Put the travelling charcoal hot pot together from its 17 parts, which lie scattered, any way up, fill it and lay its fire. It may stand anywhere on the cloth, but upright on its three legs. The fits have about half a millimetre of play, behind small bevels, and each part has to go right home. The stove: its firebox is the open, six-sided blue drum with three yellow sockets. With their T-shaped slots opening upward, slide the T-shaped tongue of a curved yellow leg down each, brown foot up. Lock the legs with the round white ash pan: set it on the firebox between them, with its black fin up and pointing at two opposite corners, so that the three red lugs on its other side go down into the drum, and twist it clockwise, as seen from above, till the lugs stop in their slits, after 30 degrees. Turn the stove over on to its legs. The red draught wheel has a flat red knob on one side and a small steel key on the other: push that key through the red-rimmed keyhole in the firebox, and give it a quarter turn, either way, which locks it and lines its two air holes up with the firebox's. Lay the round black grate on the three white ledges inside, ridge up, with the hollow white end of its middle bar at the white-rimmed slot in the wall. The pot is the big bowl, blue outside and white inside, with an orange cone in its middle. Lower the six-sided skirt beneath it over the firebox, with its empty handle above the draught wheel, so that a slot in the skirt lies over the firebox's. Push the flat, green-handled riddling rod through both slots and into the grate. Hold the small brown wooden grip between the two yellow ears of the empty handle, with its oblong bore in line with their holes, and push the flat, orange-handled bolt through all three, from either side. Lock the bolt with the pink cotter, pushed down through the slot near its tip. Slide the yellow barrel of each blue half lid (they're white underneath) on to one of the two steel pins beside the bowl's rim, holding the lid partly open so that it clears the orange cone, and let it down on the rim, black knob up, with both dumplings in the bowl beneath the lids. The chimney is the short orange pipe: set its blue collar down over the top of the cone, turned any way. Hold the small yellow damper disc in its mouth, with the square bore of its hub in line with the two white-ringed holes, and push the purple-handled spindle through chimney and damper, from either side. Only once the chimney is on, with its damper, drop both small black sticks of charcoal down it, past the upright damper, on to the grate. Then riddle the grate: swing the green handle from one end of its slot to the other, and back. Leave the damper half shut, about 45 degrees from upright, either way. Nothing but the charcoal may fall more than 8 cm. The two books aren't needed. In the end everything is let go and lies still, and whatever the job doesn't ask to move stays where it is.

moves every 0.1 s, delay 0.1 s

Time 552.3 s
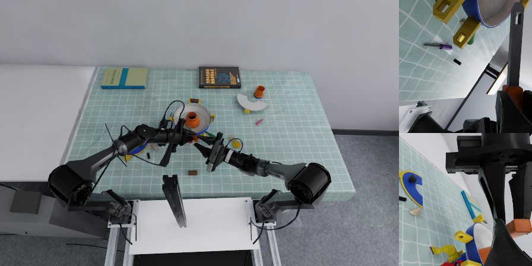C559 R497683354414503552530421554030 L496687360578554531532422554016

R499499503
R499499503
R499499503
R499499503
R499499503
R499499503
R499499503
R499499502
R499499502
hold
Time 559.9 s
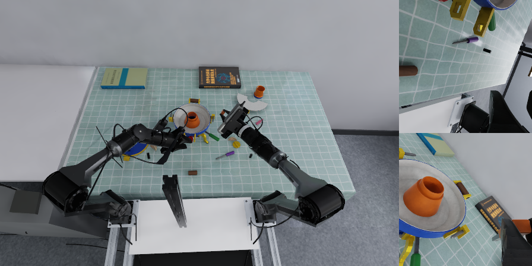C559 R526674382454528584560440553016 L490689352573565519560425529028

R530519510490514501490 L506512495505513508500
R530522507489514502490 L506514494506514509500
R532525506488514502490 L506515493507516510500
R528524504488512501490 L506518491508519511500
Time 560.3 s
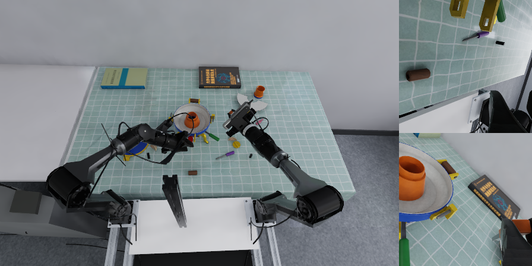C559 R535679385466535587569447548016 L491693350569571513569429515028

R522521502490510501490 L505519491508520512500
R513515501493506500490 L505519491509520511508
R508511500495504500490 L504518492509521511508
R505508500496502499490 L503518492508521511500
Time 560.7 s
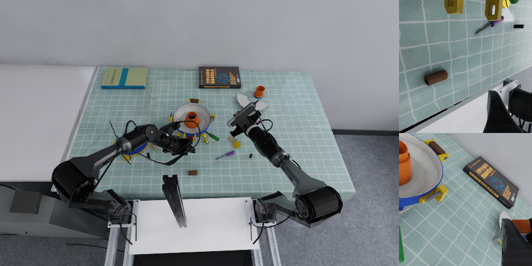C559 R541683386473540587575451546016 L492698347562578506578438493033

R504508500497502499490 L503518492508521511500
R503507500497501499490 L503518492508521511500
R503507500497501499490 L502518492508521511500
R503507500497501499490 L502517493508521511500
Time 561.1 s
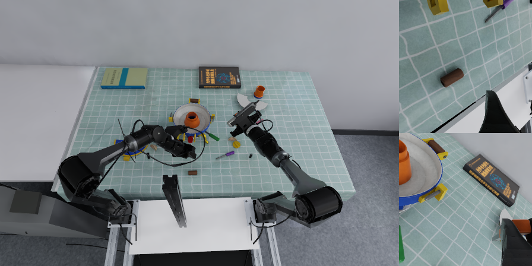C559 R542683386473541587575452546016 L493704344554584500580449469035

R503507500497501499490 L501517494507521510500
R503507500497501499490 L501517494507521510500
R503507500497501499490 L500517494507521510500
R503507500498501498490 L500517494507522510500
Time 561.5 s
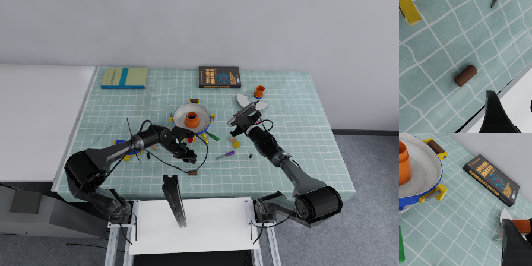C559 R542683386473541587575453545016 L493709342544590496576461448035

R503507500498501498490 L500516495507522510500
R503507500498501498490 L500516496506522510500
R503507500497501498490 L499516496506522510500
R503507500497501499490 L499516496506522510500
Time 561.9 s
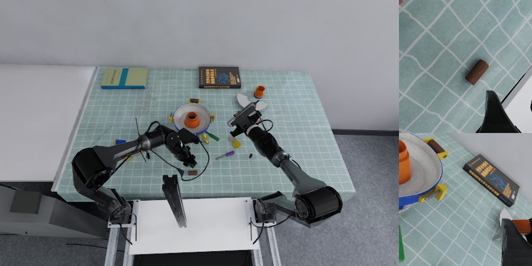C559 R542683386473541587575452546016 L492713340533594494564473428035

R503507500497501499490 L499515497506522510500
R502506500 L499515498506522510500
R502506500 L498514498506522510500
R502506500 L498514498506522510500
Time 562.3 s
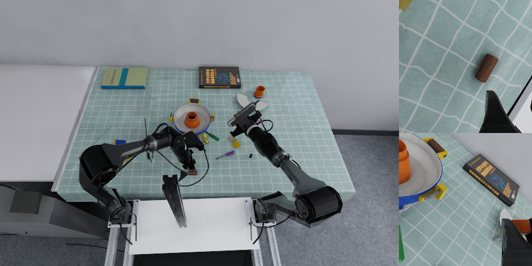C559 R542683386473541587575452546016 L491718339522597494547484413035

R502506500 L498514498505521510500
R502506500 L499510499504515507500
R502505500 L499509499503514507500
R501503500 L499509500503515508500
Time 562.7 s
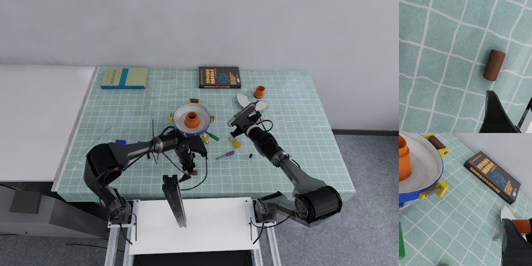C559 R542684386474543587575452546016 L490721339513599497530493405035

L500509500503514507500
L499509500503515507500
L499509500503515508500
L499508500503513507500
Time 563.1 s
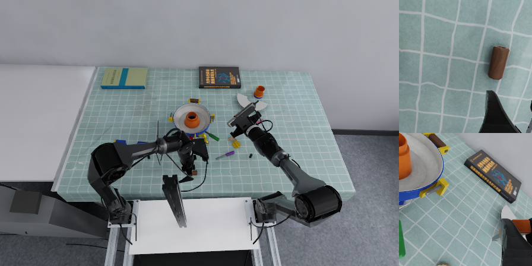C559 R542685386474543586575452546016 L490723339506600499515498401035

L500507500502511505500
L500505500501507503500
L501504499500504502500
L501503499
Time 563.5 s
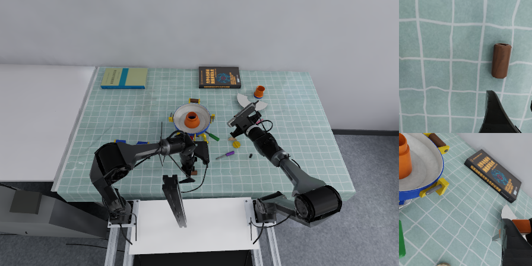C559 R542685386474543586575453546016 L490724339501600501505501400035

L501503499
L501503499
L501503499
L501502499
L501502499
